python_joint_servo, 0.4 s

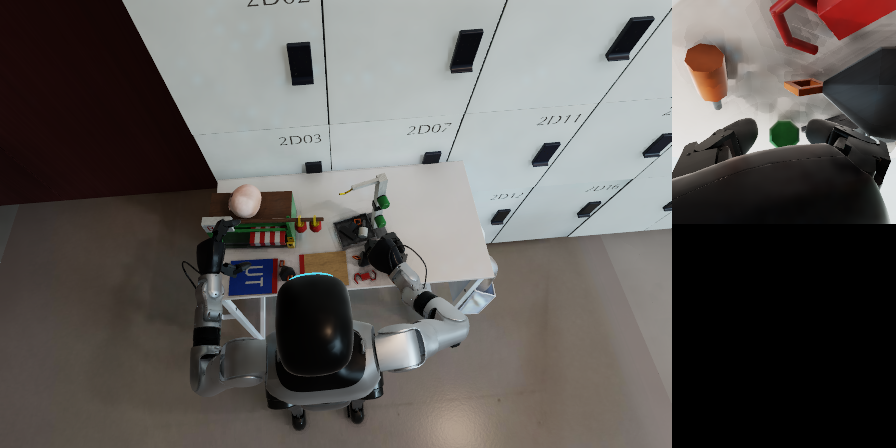R joints -20 -50 59 15 -81 26 -24, 335 -194 20, 60 -36 -72, 51 86 0, 40, tips -16 60 128, -17 109 126, -50 44 58. L joints 2 35 3 -7 9 -3 5, 318 192 155, 46 -75 -48, 82 15 55, 95, tips 19 29 122, 20 140 131, 46 41 54. Camera -126 -34 1085, 46 -1 -89, -7 -100 -2
right.servo_j([-0.357, -0.878, 1.037, 0.265, -1.419, 0.447, -0.417])
right.gripper.move(0.040)
right.move_thumb(-0.016, 0.060, 0.128)
right.move_index(-0.017, 0.109, 0.126)
right.move_middle(-0.050, 0.044, 0.058)
left.servo_j([0.035, 0.615, 0.047, -0.116, 0.159, -0.045, 0.087])
left.gripper.move(0.095)
left.move_thumb(0.019, 0.029, 0.122)
left.move_index(0.020, 0.140, 0.131)
left.move_middle(0.046, 0.041, 0.054)

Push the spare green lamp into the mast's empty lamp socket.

right.servo_j([-0.392, -0.819, 1.033, 0.401, -1.399, 0.419, -0.491])
right.gripper.move(0.047)
right.move_thumb(-0.016, 0.061, 0.128)
right.move_index(-0.017, 0.108, 0.125)
